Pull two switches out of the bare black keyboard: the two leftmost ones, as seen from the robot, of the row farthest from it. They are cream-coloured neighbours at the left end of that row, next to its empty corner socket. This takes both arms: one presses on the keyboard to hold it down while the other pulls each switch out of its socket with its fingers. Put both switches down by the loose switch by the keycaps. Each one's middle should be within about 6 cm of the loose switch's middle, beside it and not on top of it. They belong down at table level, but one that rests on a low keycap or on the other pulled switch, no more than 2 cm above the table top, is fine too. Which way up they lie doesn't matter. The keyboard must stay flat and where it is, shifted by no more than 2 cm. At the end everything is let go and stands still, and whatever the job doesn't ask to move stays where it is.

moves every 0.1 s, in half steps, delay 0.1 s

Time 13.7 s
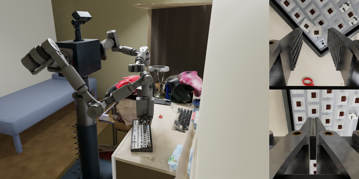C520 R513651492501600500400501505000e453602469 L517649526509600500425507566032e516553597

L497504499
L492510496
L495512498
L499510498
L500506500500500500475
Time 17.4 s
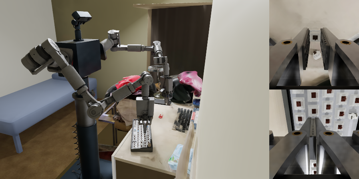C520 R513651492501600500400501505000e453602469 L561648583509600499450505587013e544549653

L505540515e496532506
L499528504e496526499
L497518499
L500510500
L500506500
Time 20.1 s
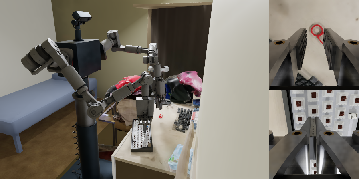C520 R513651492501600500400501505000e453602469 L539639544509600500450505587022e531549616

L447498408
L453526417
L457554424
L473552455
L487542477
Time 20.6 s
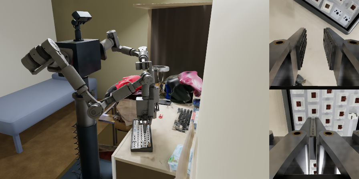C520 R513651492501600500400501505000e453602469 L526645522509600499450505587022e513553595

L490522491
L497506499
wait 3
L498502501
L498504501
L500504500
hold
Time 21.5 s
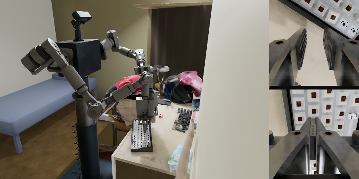C520 R513651492501600500400501505000e453602469 L526650520509600500450505587022e507556591

L500502500
L500504500
L500506500
L500506500e496490495
L500504500e496488495
L507500502
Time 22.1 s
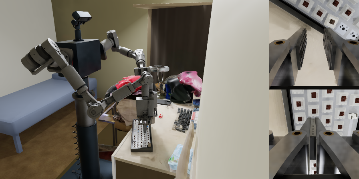C520 R513651492501600500400501505000e453602469 L525651520508600500450505586022e507556591

L503504501
L500504500
L500504500
L500500500
L500500500
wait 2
L497500503
L496498508
L494500513
L491502516
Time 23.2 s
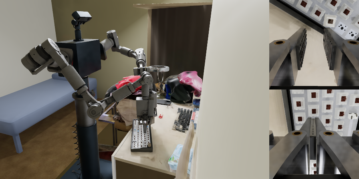C520 R514651492501600500400501505000e453602469 L525651521509600500451505587022e509555592

L489502517
L491502516
L491502510
L492500503e501486497
L493500498e495488493
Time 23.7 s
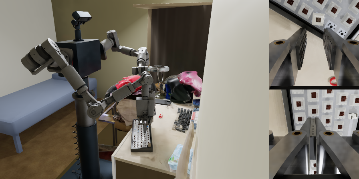C520 R513651492501600500400501505000e453602469 L523652524509600499450505586022e514554596

L497500497
L497502497
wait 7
L497500499
L497500497
hold
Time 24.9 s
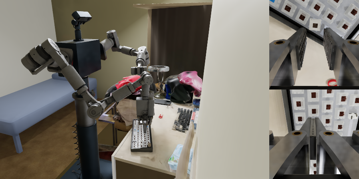C520 R513651492501600500400501505000e453602469 L521652524509600500450505587022e513552595

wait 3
R500504500
hold
hold
L500500500500498500486
L500500500500498500486
L500500500500500500490
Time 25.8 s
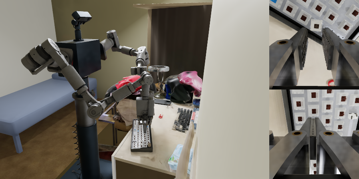C520 R514651492501600500400501505000e453602469 L521652524509600500450505586016e513552595

L500500500500500500495
R499502498 L500500500500500500495
L500500500500500500495
L500496500500500500504
L500494500
L500490500
L498488501
L498486501
L498482501
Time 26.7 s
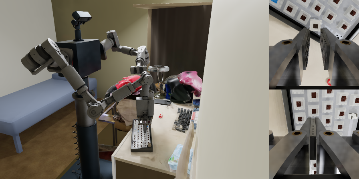C520 R514651492501600500400501505000e453602469 L521650524510600500450505586013e513551594

L500476500
L497472499
L499484498
L502496499
hold
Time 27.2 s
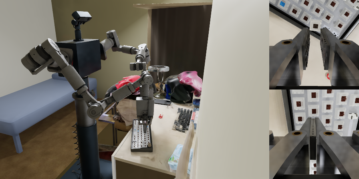C520 R514651492501600500400501505000e453602469 L520645523509600499450505587013e514548595

hold
R500490500 L518490521
R500478500 L536482540
R499466496 L559478557
R497458492 L573480571
R497456486500500500540 L577488576
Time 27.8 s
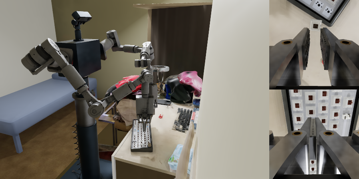C520 R512647491500600499400500504000e454601468 L529642533509600499450505587013e523545604

R496458482500500500540 L578494578
R497460480499500498533 L578498578
R494460479499500498513 L578500578
R495470481 L578500578
R496480484 L578500578e529516573
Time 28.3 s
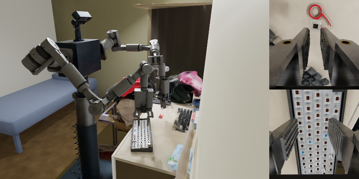C520 R511636486500600499400500505039e457597465 L550640554509600500450504587013e536543624

R499490492 L578502578e524518572
L572506576
L571522576
L566536576
L541546555
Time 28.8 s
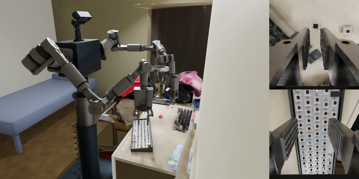C520 R510634484500600499400500505039e457596464 L569643573509600499451505587013e542547641

L521550533
L508540516
L499528504
L498518501
L498512501
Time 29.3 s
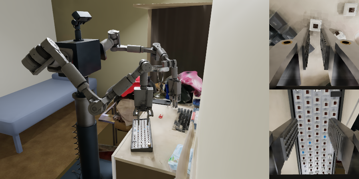C520 R510634484500600499400500505039e457596464 L575653580509600500450505586013e543552646

L500506500
hold
hold
hold
L501500502500500500514
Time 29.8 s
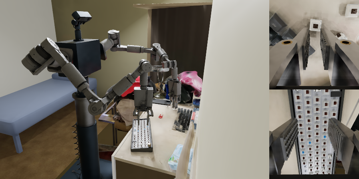C520 R510634484500600499400500505039e457596464 L575654580509600499450505586013e542553646

L500500500500500500510
L500500500502500499508
hold
hold
hold
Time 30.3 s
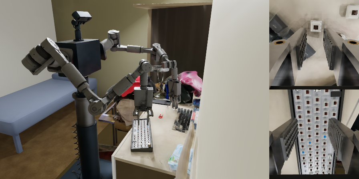C520 R510634484500600499400500505039e457596464 L574654580509600500450505586022e542552646

L498474501
L499448498
L496424484
L493410475
L493426470
L493448470
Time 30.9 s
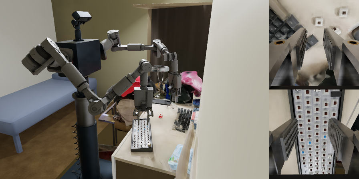C520 R510634484500600499400500505039e457596464 L573638577509600500450504587022e543544644

L494476483
L498494494
hold
hold
hold
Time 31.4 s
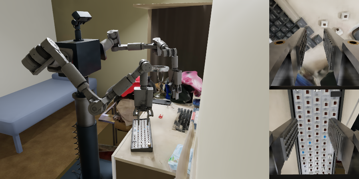C520 R510634484500600499400500505039e457596464 L573632574509600499450505587022e543541643

hold
hold
hold
hold
hold
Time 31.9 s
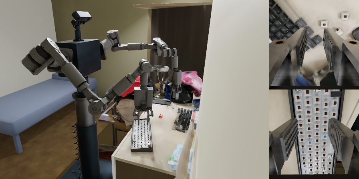C520 R510634484500600499400500505039e457596464 L573632574509600499450505587022e543541643

hold
hold
hold
hold
hold
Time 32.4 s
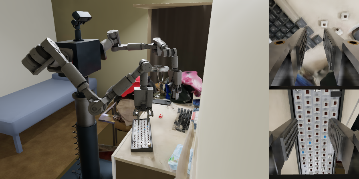C520 R510634484500600499400500505039e457596464 L573632574509600499450505587022e543541643

done
